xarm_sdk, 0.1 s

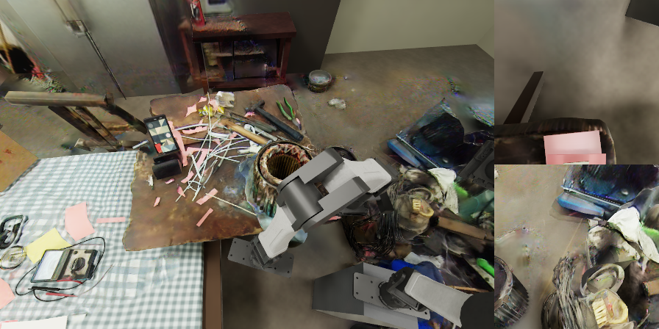R 310 -308 211, 70 -27 -66, -36 -93 1, 46. L 192 10 30, -1 1 -100, -96 -29 1, 24. Camera -122 191 728, 51 15 -84, 27 -96 -1
right.set_servo_cartesian([309.7, -307.9, 210.7, 179.3, -48.9, -20.4])
right.set_gripper_position(532)
left.set_servo_cartesian([192.0, 10.4, 30.0, 179.5, 1.0, -72.9])
left.set_gripper_position(278)

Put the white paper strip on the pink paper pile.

right.set_servo_cartesian([309.5, -307.7, 210.7, 179.3, -48.9, -20.4])
right.set_gripper_position(534)
left.set_servo_cartesian([189.7, 9.0, 61.5, 179.5, 0.1, -73.4])
left.set_gripper_position(290)
